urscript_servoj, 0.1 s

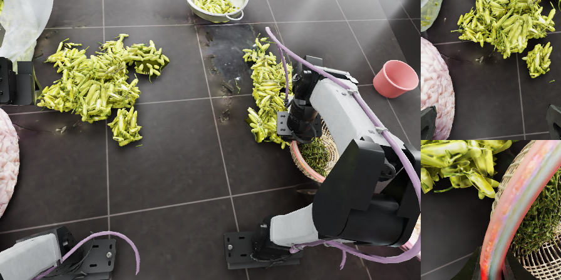R joints -11 91 65 -64 15 -1, 258 -325 122, -5 -25 -97, -17 -95 26, 13. L joints 14 75 89 -79 6 11, 274 281 305, 44 1 -90, 3 -100 0, 90. Camera -4 -5 719, 40 -14 -91, -6 -99 13
servoj([-0.1974, 1.5896, 1.1294, -1.1106, 0.2612, -0.0191]) # right
rq_move(219) # right
servoj([0.2414, 1.3082, 1.5606, -1.3784, 0.0987, 0.1900]) # left
rq_move(0) # left

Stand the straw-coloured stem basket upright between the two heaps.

servoj([-0.1645, 1.5483, 1.3666, -1.4042, 0.2639, 0.0163]) # right
rq_move(255) # right
